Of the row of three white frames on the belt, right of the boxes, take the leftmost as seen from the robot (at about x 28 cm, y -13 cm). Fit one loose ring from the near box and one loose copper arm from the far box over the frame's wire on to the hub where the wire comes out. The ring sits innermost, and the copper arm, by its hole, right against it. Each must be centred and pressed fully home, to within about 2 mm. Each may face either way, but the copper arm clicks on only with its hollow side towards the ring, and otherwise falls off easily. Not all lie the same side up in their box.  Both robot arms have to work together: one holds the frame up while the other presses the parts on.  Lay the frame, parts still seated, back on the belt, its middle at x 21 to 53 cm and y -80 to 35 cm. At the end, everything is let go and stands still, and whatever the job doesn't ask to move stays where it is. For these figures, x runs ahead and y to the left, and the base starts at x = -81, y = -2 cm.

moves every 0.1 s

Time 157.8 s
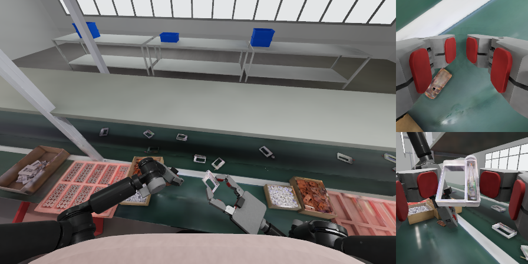C547 R522665316422484560561502579033e601624260 L474717343518595526575504434022e417618268 E500547

L492499498498508503500
L489500496498511503500
L490499497498509503500
L489500497497510503505
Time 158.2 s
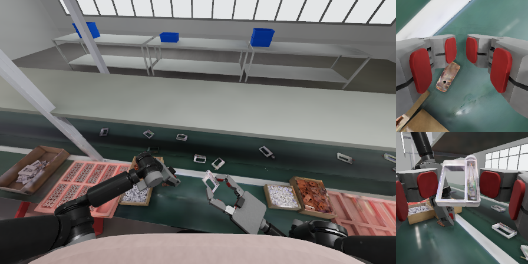C547 R522665316422484560561502579033e601624260 L470717341517596520564505423024e415615272 E500547

L489499497497512503505
L489499498498509503500
L491499498498508503500
L491500497498509503500
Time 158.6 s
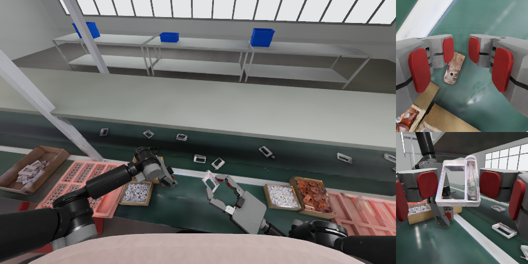C547 R522665316422484560561502579033e601624260 L465717339515598514551504414027e413612276 E500547

L491500498498509503500
L493500498498506502500
L494499498499505502506
L494499499499506502505
